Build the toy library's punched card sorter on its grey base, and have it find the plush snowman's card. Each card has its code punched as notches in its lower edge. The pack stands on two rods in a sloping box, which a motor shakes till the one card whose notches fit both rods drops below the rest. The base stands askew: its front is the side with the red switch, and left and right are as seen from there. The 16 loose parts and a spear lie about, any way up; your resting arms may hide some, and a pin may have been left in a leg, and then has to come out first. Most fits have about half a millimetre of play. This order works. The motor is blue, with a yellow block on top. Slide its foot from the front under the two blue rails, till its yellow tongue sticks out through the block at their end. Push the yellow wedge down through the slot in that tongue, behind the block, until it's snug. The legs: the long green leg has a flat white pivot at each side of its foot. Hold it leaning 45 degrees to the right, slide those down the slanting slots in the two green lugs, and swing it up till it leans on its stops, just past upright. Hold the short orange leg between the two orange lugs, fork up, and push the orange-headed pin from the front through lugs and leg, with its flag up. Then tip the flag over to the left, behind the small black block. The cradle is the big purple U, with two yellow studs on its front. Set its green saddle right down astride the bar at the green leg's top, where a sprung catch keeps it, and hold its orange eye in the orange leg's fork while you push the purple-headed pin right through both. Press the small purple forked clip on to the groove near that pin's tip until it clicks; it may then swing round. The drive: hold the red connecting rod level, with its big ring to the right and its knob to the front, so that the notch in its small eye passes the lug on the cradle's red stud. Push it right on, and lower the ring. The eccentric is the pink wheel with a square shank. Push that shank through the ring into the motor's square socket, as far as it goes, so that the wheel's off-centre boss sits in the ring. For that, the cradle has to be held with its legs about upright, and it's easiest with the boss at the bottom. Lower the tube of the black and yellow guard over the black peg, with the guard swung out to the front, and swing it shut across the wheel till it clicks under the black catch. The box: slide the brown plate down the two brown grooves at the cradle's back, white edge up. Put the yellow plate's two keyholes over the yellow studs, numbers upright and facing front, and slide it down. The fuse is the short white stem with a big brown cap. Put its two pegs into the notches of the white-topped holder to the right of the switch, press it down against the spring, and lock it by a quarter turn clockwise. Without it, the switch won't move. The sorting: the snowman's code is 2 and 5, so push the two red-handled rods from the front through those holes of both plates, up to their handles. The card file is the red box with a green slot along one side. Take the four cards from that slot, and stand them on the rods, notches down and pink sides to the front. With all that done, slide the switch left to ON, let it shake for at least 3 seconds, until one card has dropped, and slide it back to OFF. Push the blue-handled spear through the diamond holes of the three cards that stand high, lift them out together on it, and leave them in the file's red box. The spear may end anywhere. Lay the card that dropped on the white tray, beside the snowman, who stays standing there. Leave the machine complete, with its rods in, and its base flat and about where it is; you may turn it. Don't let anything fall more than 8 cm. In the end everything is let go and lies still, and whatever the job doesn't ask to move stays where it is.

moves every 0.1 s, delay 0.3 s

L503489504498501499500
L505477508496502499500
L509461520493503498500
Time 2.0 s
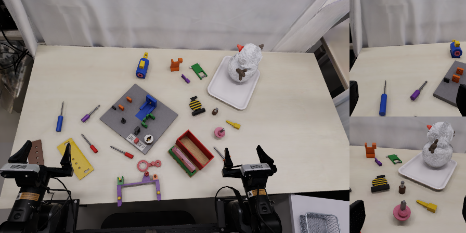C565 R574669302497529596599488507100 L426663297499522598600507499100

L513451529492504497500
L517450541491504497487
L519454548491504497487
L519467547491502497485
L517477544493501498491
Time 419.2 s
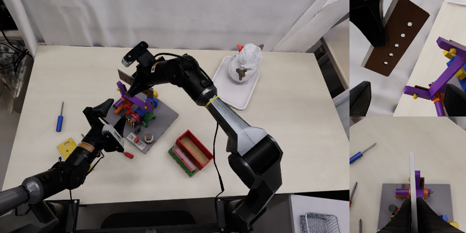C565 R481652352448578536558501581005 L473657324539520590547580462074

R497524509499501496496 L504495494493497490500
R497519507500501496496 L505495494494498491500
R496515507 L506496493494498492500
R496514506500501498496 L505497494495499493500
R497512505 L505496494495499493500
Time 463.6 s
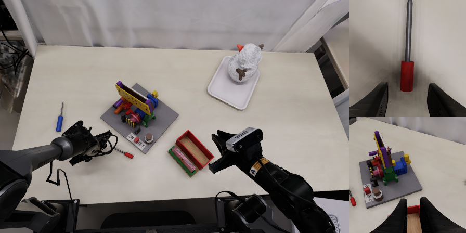C565 R543641302455555571584498554012 L446711306488598515571498571040

L497510501
L497509501
L497505501
L497503500
L497502500
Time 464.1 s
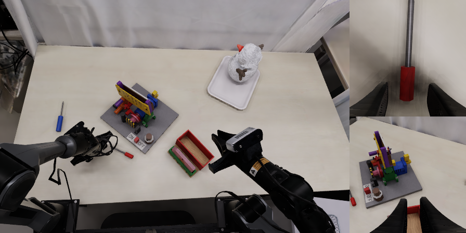C565 R543641302455555571584498554012 L446714307488598515570498571040

L497502499
L497502499
L498501499
hold
hold
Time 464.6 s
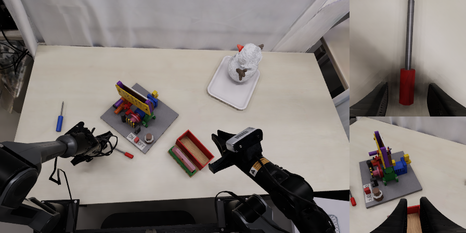C565 R543641302455555571584498554012 L446715307488598515570498571040

hold
L500500500500500500461
L500500500500500500461
L500500500500500500477
L500500500500500500487
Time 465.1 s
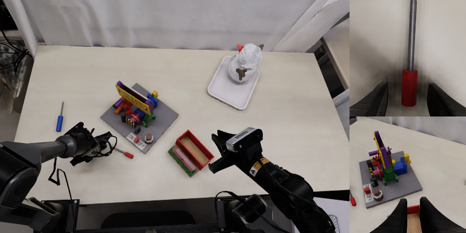C565 R543641302455555571584498554012 L445715307488598515571498571019

L500500500500500500488
L500500500500500500488
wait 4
R497500506503498498500 L500487500
R493500513505497495500 L500475500
R488502523510494491500 L503469505500508501490
R484504530513493489500 L507469510500515502490
R479506533515490487516 L510475513501521502490
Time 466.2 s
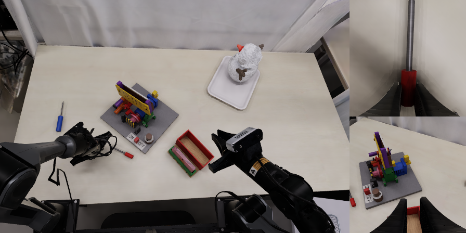C565 R542640303455553572584496555012 L445712307488598516571497571014

R475506533516488486516 L512479515501524502490
R472507529517486485518 L512482515501525503490
R471508526517485486511 L513483515502526503490
R469510521516485487519 L513483515502525503490
R468512518516484487514 L512483515502525503490
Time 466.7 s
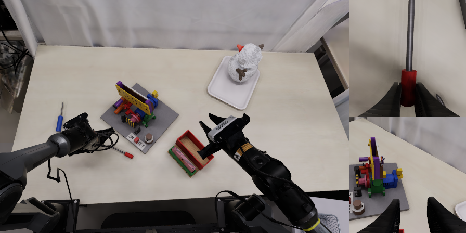C565 R534643316455546576574471561032 L448703312489598519587500550014

R466514513515483488517 L513482515502525503490
R465515509515482489511 L513482514502526504490
R464517504515481490514 L513482514502525504490
R463517501514481491509 L513482514502525504490
R463519496514480492500 L513483513502525504490
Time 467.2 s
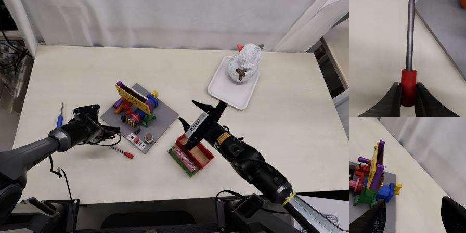C565 R520649323444538574550444566063 L452698318492597524599505513014

R463520493513480492500 L513483512502526505490
R475514494509486495500 L510488508502518503490
R478513492508487496500 L510489507502516503490
R480513491507488497500 L510489507502516503490
R480513490506488497500 L511489507502516502490
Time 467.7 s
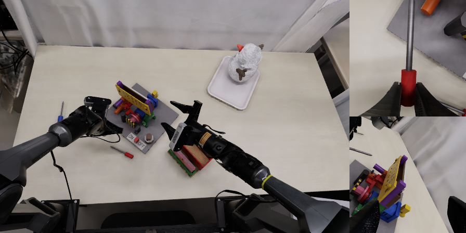C565 R508656322431532565529430565069 L455693323494596528598511483014

R483512490505489498500 L511489508501517503490
R486511491504491498500 L511489507501517503490
R488510492503492499500 L510490507501516503490
R492507495502495499500 L509493504501511502490
R495505497501497499500 L508493504501510502490
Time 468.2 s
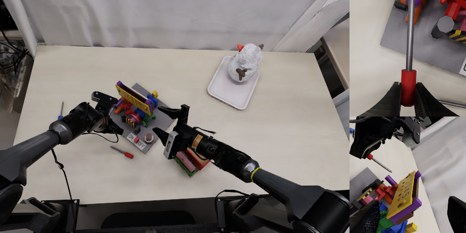C565 R501660319423529556517424562069 L457690325496595531592516464014

R498504498 L509493504501510502490
R499504499 L509492505501513502490
R499503499 L508493504501510502490
R499503499 L508493504501509502490
R499503499 L508493504501509502490
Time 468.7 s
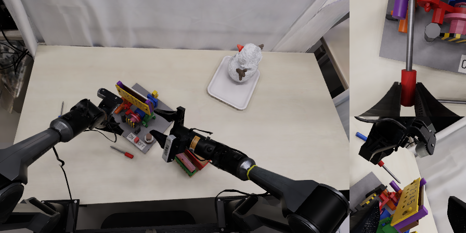C565 R499661317421528554514422561069 L458688327497595532585520451014

R499502499 L507494503500507501490
L506495501500505500490
L505496500
L505497500
L504497500
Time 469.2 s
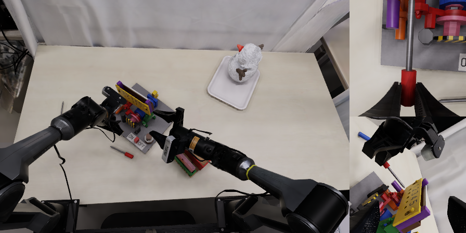C565 R499662317420529553513422561069 L459687329497594533578522442014

L504497500
L504497500
L503498500
L502498500
hold
